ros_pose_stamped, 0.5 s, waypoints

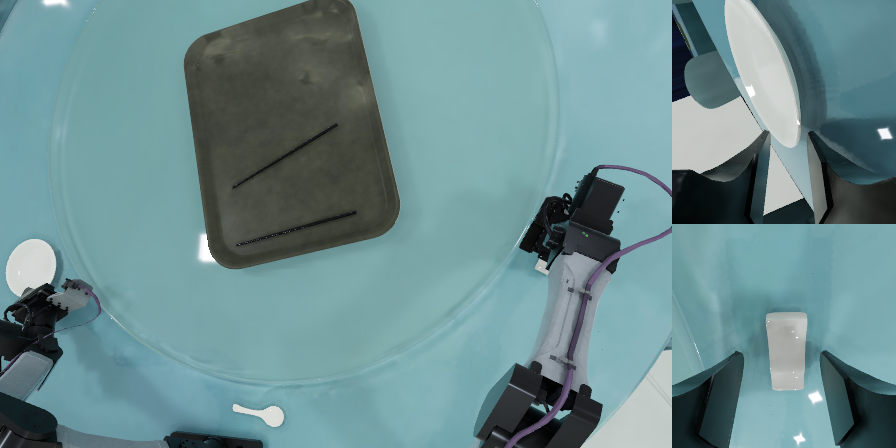R 418 -412 -11, 23 -12 -97, -46 -89 0, 62. L 302 703 -2, 70 48 -53, -45 -28 -85, 30. Camera 304 -209 909, 17 22 -96, 4 -98 -21
right_pose: {position: {x: 0.4184, y: -0.4119, z: -0.0107}, orientation: {x: 0.963, y: -0.237, z: 0.128, w: 0.031}}
right_gripper: {position: 0.0625}
left_pose: {position: {x: 0.3024, y: 0.7028, z: -0.0016}, orientation: {x: -0.769, y: 0.415, z: -0.224, w: 0.430}}
left_gripper: {position: 0.0298}

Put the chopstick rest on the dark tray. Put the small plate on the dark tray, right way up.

right_pose: {position: {x: 0.4138, y: -0.4134, z: -0.0294}, orientation: {x: 0.964, y: -0.237, z: 0.116, w: 0.029}}
left_pose: {position: {x: 0.3021, y: 0.7022, z: -0.0027}, orientation: {x: -0.769, y: 0.415, z: -0.224, w: 0.430}}
left_gripper: {position: 0.0302}
